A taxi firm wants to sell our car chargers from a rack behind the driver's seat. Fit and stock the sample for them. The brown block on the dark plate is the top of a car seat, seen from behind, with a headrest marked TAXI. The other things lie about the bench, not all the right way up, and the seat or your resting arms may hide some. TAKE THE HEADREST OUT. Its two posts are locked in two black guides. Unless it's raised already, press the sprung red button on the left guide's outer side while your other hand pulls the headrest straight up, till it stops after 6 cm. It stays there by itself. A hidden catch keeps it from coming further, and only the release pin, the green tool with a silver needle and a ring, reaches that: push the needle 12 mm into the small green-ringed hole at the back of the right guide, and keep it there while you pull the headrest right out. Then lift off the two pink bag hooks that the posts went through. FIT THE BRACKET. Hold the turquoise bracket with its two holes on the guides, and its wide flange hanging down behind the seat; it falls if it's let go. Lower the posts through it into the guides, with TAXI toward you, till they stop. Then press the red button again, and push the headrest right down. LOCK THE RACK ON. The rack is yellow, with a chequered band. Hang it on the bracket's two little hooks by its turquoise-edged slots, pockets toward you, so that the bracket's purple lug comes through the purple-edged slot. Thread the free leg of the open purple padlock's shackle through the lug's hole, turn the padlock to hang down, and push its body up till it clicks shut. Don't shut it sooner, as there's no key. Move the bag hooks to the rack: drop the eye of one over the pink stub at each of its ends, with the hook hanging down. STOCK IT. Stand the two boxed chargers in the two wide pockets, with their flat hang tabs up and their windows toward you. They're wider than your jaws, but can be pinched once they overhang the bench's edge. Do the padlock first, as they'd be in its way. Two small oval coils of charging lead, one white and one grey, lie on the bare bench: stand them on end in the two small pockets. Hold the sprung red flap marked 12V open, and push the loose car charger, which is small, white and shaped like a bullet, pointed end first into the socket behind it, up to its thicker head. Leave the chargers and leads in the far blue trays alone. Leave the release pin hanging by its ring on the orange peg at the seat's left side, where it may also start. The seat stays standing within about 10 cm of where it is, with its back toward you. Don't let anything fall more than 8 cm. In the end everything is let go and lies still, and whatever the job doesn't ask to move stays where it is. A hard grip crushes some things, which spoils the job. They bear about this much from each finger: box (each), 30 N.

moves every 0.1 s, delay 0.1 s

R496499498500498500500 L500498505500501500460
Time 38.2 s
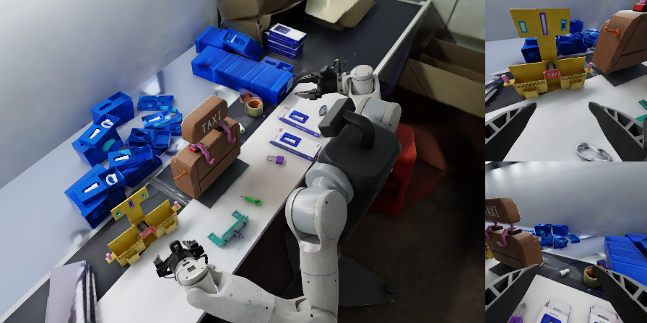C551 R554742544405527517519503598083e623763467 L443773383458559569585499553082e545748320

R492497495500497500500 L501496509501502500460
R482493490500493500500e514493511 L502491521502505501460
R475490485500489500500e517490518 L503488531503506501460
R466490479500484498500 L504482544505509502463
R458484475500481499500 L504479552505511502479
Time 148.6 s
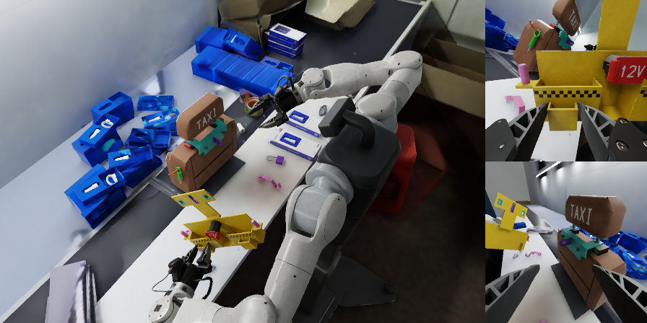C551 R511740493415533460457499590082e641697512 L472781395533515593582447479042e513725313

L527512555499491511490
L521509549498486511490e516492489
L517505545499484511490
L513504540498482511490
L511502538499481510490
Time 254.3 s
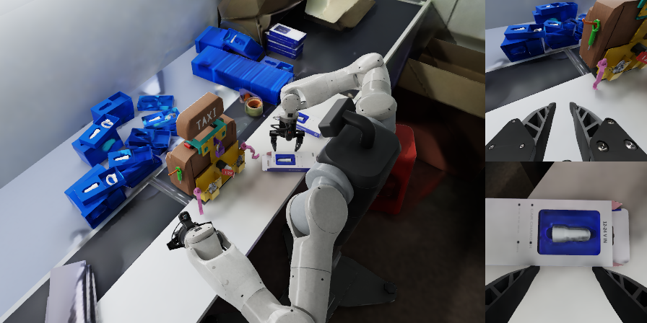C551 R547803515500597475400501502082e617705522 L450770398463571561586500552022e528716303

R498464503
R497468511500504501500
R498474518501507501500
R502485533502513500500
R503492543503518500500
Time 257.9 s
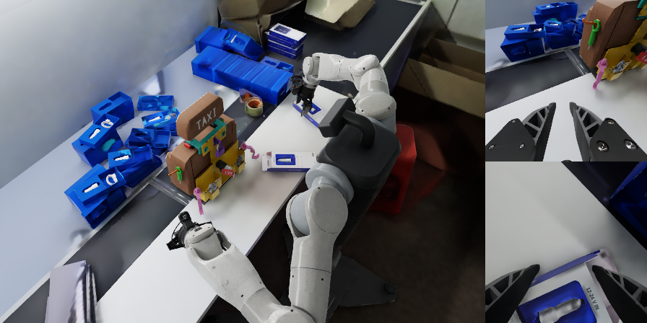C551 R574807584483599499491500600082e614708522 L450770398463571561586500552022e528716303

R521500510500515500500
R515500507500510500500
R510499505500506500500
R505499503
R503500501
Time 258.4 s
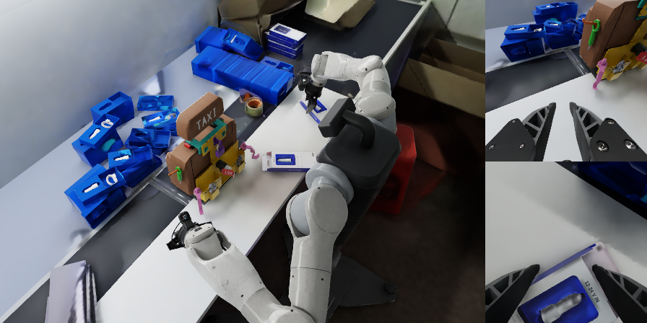C551 R580807587483599501507500600082e616708522 L450770398463571561586500552022e528716303

hold
Re499496501
Re498496501
hold
hold
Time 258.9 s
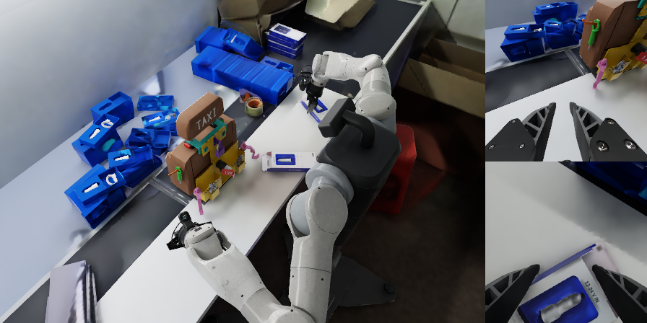C551 R581807588483599502508500600082e616707522 L450770398463571561586500552022e528716303

hold
hold
hold
hold
hold
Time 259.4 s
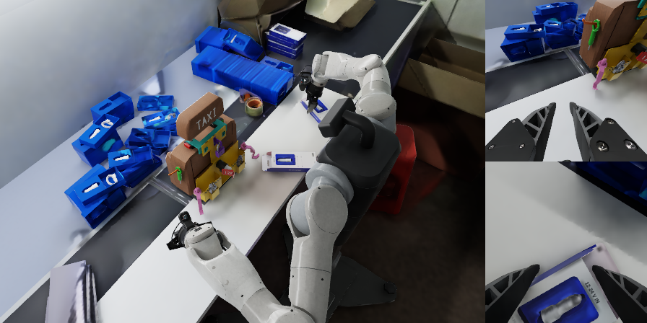C551 R581807587483599501508500600082e616707522 L450770398463571561586500552022e528716303

R495498501
R490495501
R492485501
R496476501
R499469502
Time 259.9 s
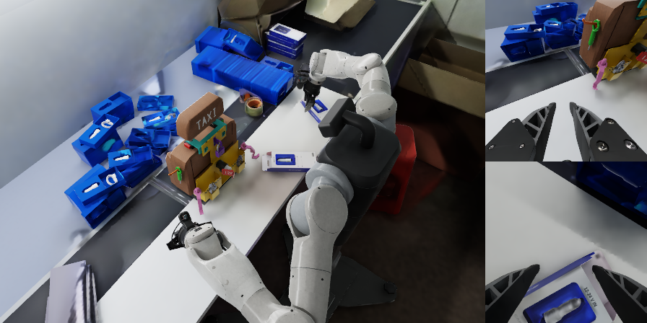C551 R578802587483599501508500600082e617705522 L450770398463571561586500552022e528716303

R499467501
R507475499501497497500
R514483497502494495500
R528496492502489490500
R539505489502486486500
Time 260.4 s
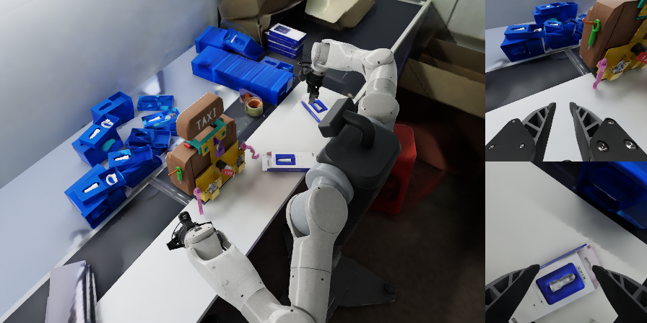C551 R584792586492600503498497600082e624701520 L450770398463571561586500552022e528716303

R547512485501483482500
R553514483501481480500
R549510484500483481500e518504492
R543506485499485482500
R532502488499488485500
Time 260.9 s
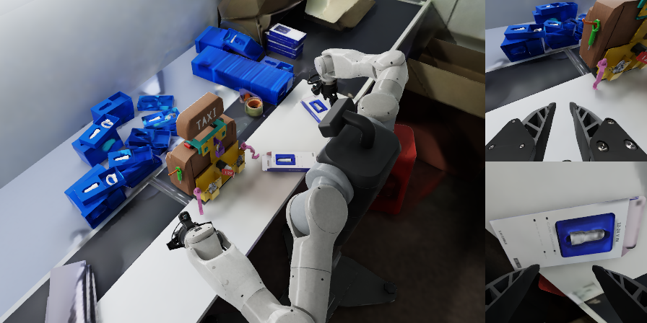C551 R608797579525596507466502594082e632700517 L450770398463571561586500552022e528716303

R527499490499490488500
R518497494499493492500
R512498496499496495500
R505499498
R504500499
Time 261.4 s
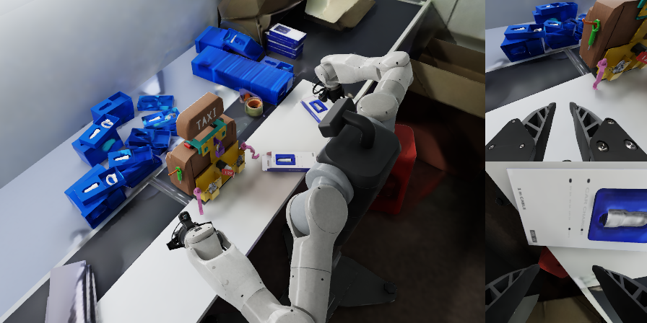C551 R616796576537593509456508589082e635700516 L450770398463571561586500552022e528716303

R503499500
R503499500
R502500500
R502500500
R502500500
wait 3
R500506500
R500512500
R499520499
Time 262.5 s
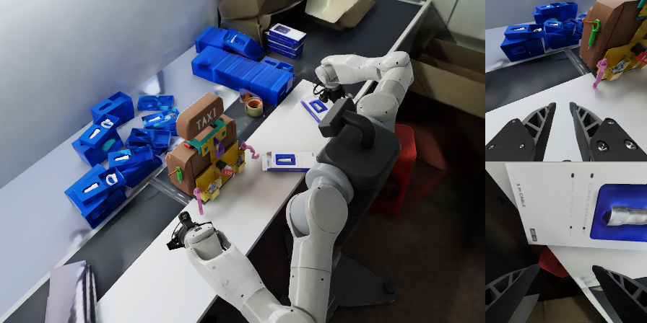C551 R617798576537592510456508589082e634700516 L450770398463571561586500552022e528716303

R499526500
R497521498
R494512495
R485505490498504504500
R478503485496508508500
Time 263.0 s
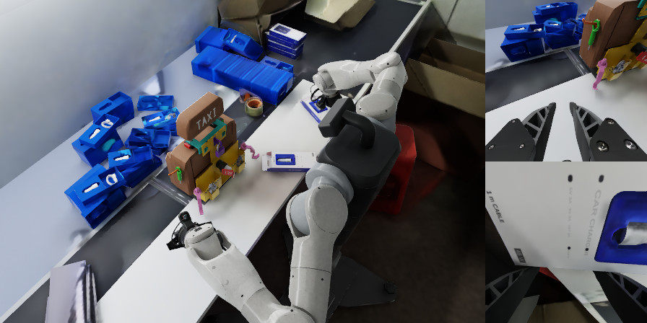C551 R614806574535593507458509591082e630702518 L450770398463571561586500552022e528716303

R473500483497514510500
R471500481497519511500
R469499482497521512500
R470499484498521511500
R469500487499521511500
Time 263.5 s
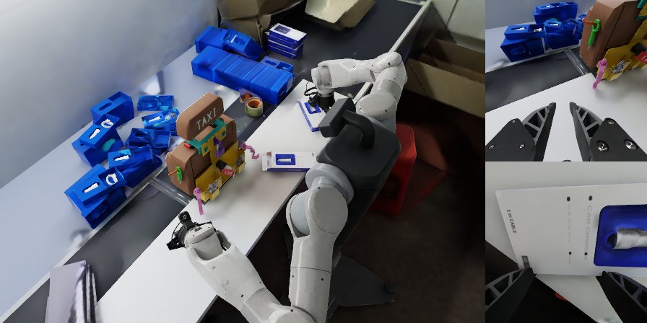C551 R599806565516598494490508599082e630702518 L450770398463571561586500552022e528716303

R469500489500521510500
R474500492500517508500
R477500494500514507500
R484500497500510505500
R490499498500505503500
